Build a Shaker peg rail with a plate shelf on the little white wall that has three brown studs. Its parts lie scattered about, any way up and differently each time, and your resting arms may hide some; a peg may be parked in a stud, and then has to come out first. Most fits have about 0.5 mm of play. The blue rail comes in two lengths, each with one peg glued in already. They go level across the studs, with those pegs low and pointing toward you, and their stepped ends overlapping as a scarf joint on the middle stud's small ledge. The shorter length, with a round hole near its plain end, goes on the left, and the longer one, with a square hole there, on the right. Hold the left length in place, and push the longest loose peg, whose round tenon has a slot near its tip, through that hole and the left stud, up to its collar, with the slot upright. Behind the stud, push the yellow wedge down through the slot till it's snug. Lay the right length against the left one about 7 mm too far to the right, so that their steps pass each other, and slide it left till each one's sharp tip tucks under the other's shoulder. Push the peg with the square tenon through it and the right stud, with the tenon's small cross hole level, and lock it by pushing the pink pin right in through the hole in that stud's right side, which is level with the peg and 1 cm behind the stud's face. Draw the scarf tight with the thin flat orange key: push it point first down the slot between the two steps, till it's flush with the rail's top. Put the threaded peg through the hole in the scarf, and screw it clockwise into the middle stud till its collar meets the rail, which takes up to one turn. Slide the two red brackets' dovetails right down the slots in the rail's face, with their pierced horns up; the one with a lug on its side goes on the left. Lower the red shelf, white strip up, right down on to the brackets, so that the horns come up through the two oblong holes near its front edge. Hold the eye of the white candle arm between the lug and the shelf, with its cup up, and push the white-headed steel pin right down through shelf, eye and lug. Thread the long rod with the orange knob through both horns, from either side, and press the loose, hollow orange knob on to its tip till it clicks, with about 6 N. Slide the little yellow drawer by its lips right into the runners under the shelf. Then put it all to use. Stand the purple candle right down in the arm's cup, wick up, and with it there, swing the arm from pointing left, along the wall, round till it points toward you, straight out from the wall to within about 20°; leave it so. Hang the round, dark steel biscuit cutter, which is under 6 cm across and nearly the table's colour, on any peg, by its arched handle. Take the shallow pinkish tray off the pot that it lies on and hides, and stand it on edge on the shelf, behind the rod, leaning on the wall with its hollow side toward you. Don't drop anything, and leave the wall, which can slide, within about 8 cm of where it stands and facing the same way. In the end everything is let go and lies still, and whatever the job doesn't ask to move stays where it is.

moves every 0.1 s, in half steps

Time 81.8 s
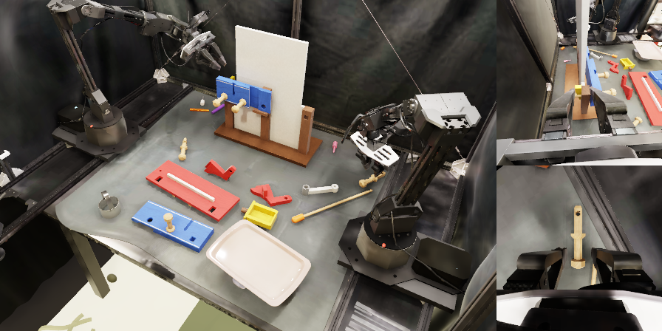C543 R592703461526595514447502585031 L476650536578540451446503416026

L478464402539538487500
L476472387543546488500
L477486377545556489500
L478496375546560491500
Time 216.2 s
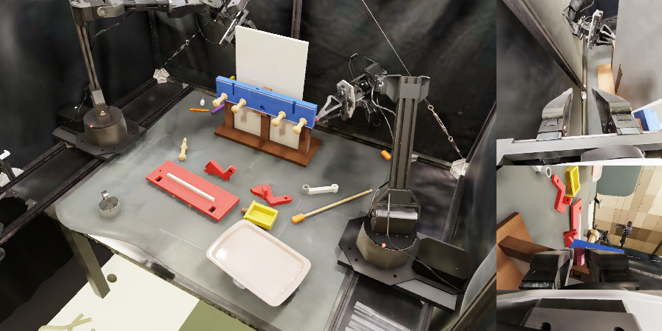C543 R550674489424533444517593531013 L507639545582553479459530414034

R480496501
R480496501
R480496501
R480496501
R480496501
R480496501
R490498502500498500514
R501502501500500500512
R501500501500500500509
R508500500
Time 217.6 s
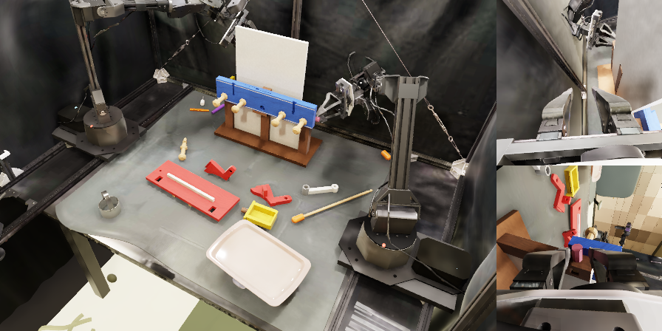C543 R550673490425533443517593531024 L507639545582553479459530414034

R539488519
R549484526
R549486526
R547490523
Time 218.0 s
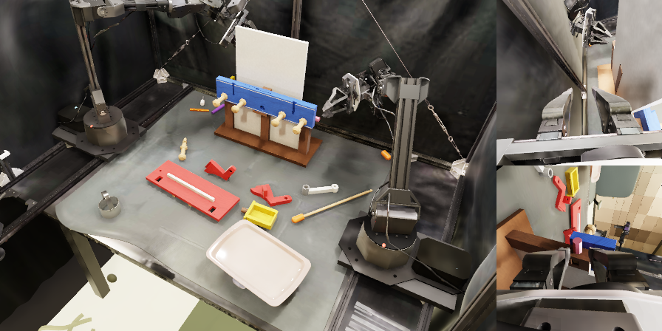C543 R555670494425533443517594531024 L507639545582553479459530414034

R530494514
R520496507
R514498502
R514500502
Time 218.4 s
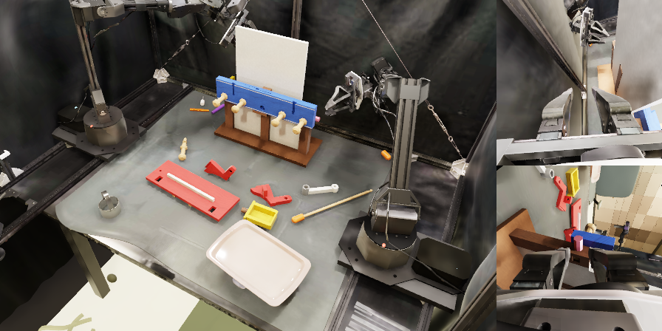C543 R557670495425533443517594531024 L507639545582553479459530414034

R514500502
R511500502
R507500501
hold
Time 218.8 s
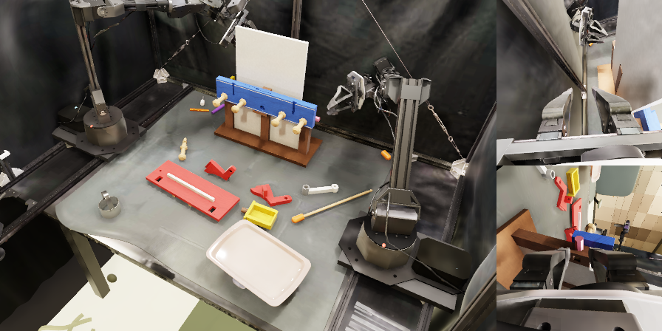C543 R558670495424533443517593531024 L507639545582553479459530414034

hold
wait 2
R497502494503496500500 L492508506492494506495
R494506489508492500500 L482512511483490509495
R491506483511490499500 L465520515471480517500
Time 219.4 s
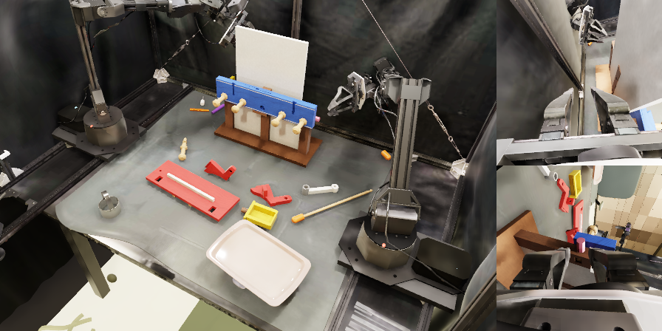C543 R559671495425534443517593533024 L505640545581555478461522410030

R488504481511490499500 L454526518462470525500
R485496478513488501500 L444528514451460531500
R485494478514488499500 L439528507442452534500
R485492478516488501500 L439530505440446537500
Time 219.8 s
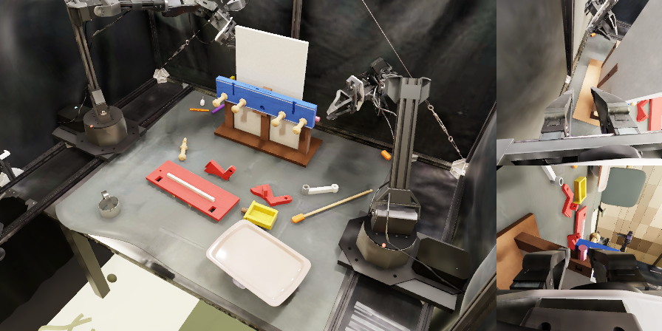C543 R558672492429538441515591540024 L497646548574564479486484402030

R485492478516488501500 L441532500440444537500
R485492478516488501500 L443532497442440537500
R485492478514488499500 L445534499444438538500
R486492479514488499500 L445534501448436537500
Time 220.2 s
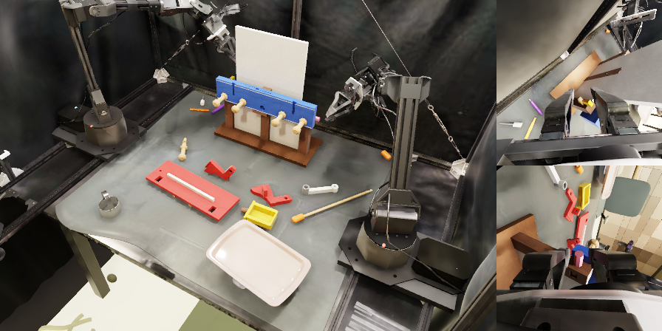C543 R556673489432542440512587547024 L488653548566573480531450419030

R486492479516488501500 L446538506450432538500
R486490479516488501500 L445536510454430536500
R486490479516488501500 L444538511457428536500
R486490479516488501500 L443538516459426536500
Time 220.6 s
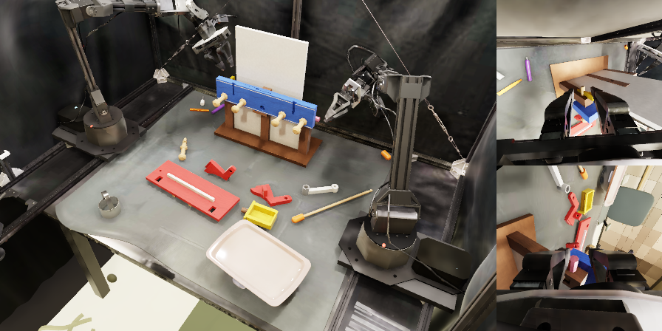C543 R555672486436547439509583554024 L479660549556581484572443461030

R486490479516488501500 L440540519462426536500
R486492479513488501500 L439540523466424534500
R486492479513488501500 L436542526469422534500
R486492479516486501500 L435544527473422533500
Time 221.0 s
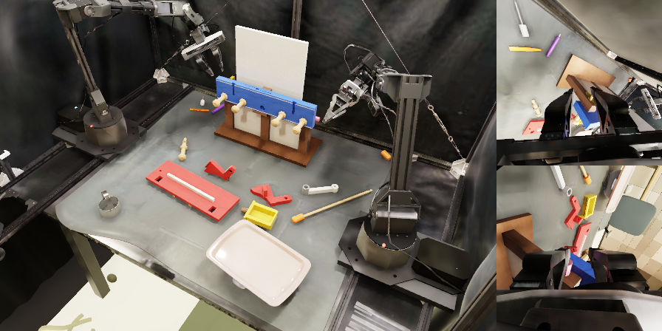C543 R554672484440551439506579560024 L469667552544589489589457515030

R488490481516486501500 L434544529476422532500
R488490481516488501500 L432548530479422532500
R486492479516488501500 L431548529482420532500
R486492479514488502500 L429556528483420533500
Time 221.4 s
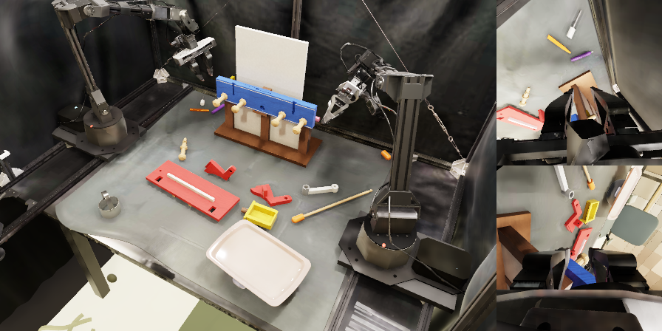C543 R553671481443556439502574567024 L459675556531595495574479563030

R488492481514486502500 L429558528486422533500
R488492478517484502500 L432564522490424532500
R486494474520482502500 L434572519492426533500
R484490470523480502500 L444574511496436531500
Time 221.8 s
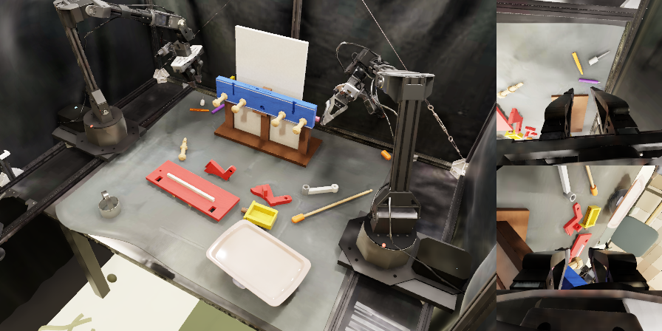C543 R552671479447560440496569572024 L450683559518598499542493590030

R484488467527476503500 L451574507499446528500
R484488467526476502500 L463572502501462523500
R486490471524478500500 L473568497500474518500
R489492474523480502500 L483560495499488513500
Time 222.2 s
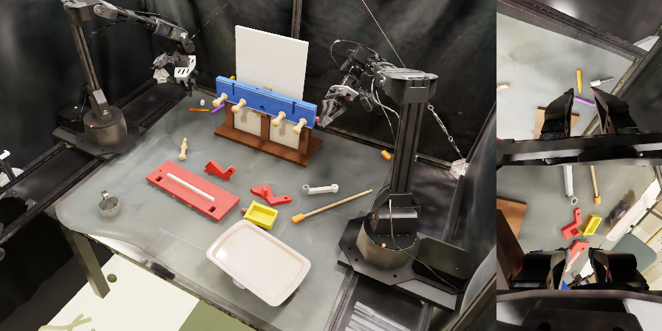C543 R550669475454568443486558580024 L444693560505600502514497599030

R490494475521482503500 L487554494499498510500
R490494475520482502500 L490536493499502507500
R490494475520480502500 L491522492
R490494475520478502500 L493512493
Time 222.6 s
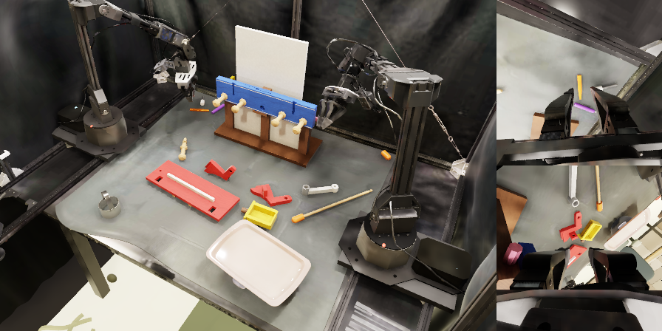C543 R549668471459575448476547585024 L443699560503600502513497599030

R490496475521478503500 L493510493
R489498471524474503500 L493510493
R488498465527470503500 L493508493
R486496458540458504500 L496504496
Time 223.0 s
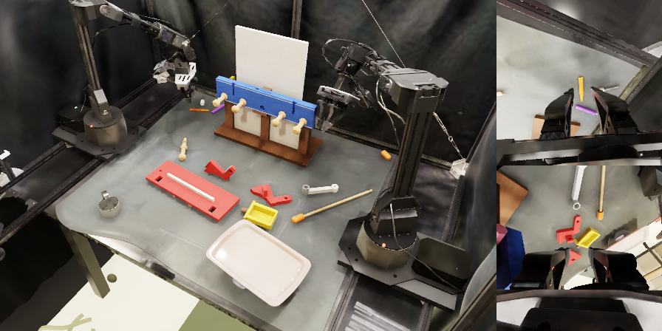C543 R548667466465581454462533586024 L443700560502600502513498599030

R489498452547448505500 L496502499
R489496447557436506500
R490496442564428507500
R491496444568424505500
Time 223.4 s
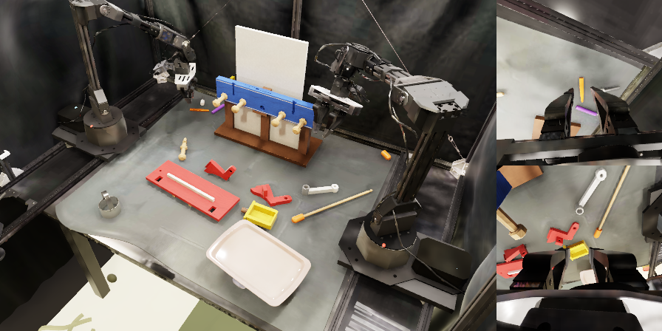C543 R547665458476593474430502571024 L442700559501600502514498599030

R494496446568422505500
R496498453568418502500
R496500456568416502500
R496504459568416499500
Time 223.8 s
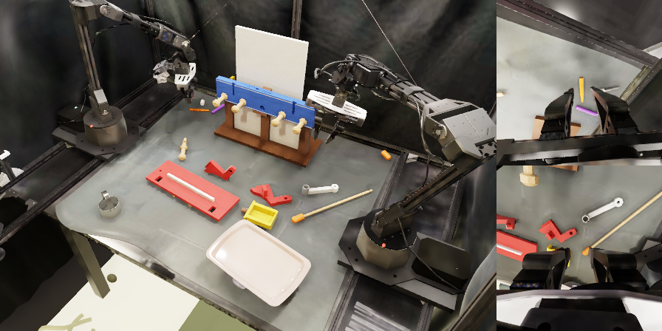C543 R547664450479598504406478525024 L442700559501600502514498599030

R497504462566416498500
R497508476542444498500
R497510492518474498500
R499512501504492496500
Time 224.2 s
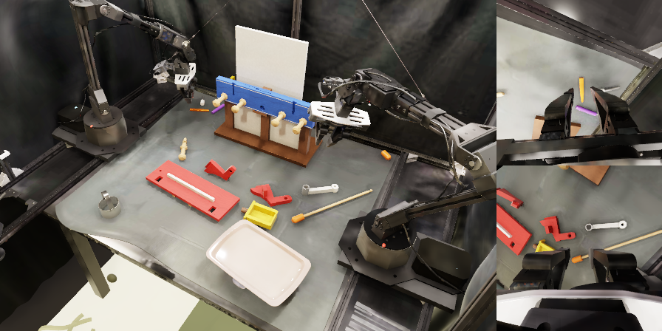C543 R547663446475595521403476492024 L442700559501600502514498599030

R499512501501494496500
R497514500500496497500
R496512502
R496510502
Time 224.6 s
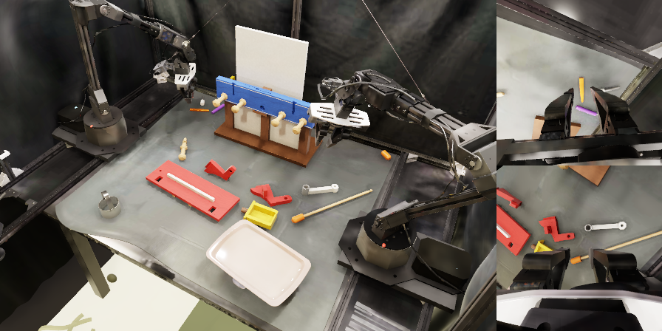C543 R546664446476595521403477491024 L442700559501600502514498599030

R497506500
hold
hold
hold
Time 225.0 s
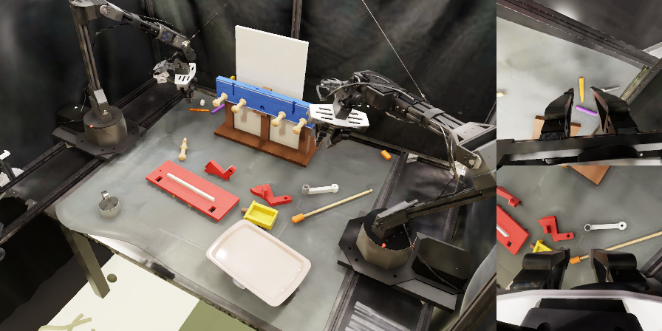C543 R546664446476595521403478490024 L442700559501600502514498599030

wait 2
R499498486521470497500
R499494472544440496500
R497490465555430496500
R498490466552436496500
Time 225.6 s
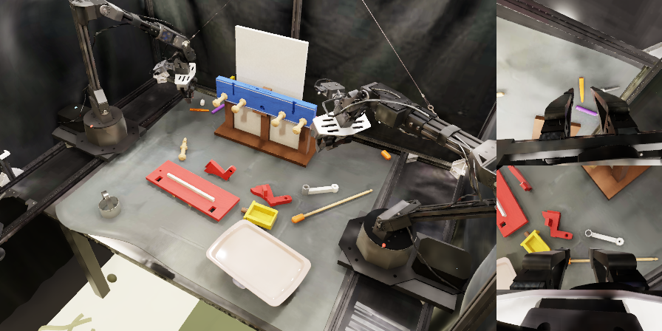C543 R546664442471590532410485459024 L442700559501600502514498599030

R501496472542448495500
R503498476537458495500
R502498483527470497500
R501496487520478499500
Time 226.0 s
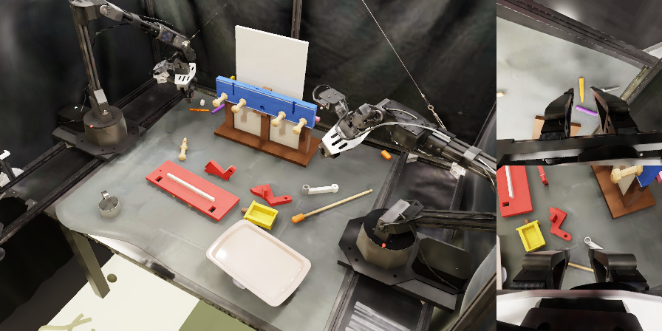C543 R546663438462582543427502432024 L442700559501600502514498599030

R503498494511490499500
hold
hold
hold
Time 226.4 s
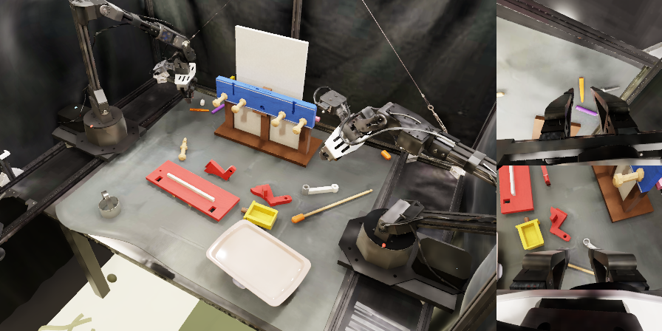C543 R546663437460580545430505429024 L442700559501600502514498599030

hold
L501506501
L503512503
L501514501
L500516500
L499518499500500500500
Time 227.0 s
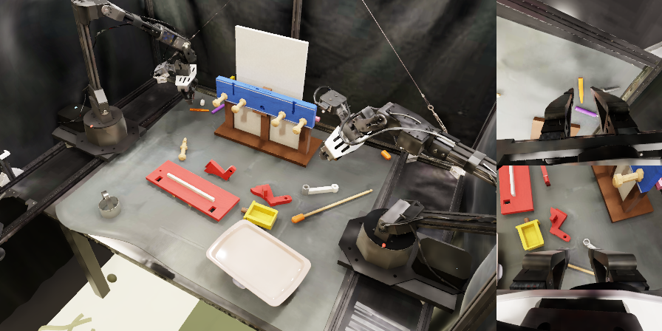C543 R546663437460580545429504429024 L443702560502600502514498599030

L500518500
L500518500
L499520499
L497518497
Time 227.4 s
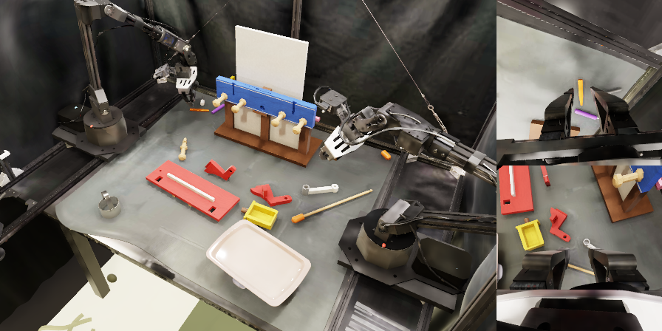C543 R546663437460580545429504430024 L443704560502600502514497599030

L497518497
L497518497
L496516499
L496518499
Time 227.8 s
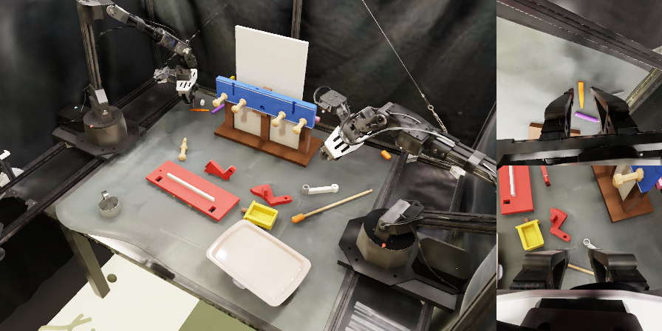C543 R546663437460580545429504430024 L443707560502600502514497599030

L499520499
L499516499
L497514497
L497512497
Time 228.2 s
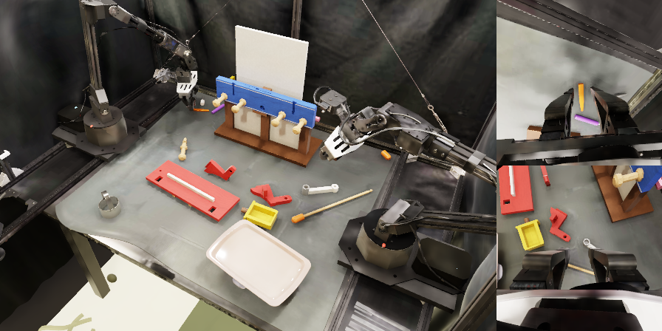C543 R546663437460580545429504430024 L443709560502600502514497599030

L497512497
L497512497
L497512497
L496510499
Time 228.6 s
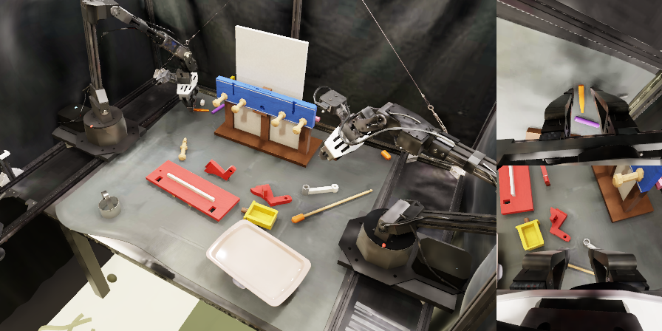C543 R546663437460580545429504430024 L443710560502600502514497599030

L496508499
L497506497
L500500500
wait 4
L501500501501500499471
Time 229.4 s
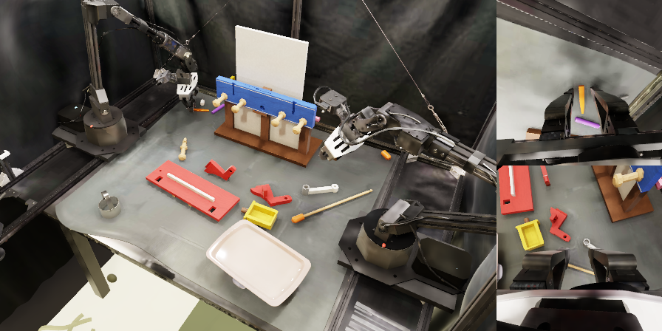C543 R546663437460580545429504430024 L443710560502600502514498599030

L500500500501500499471
L501500501501500499483
L500500500500500500492
L500500500500500500492
L499500499500500500492
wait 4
L499486499
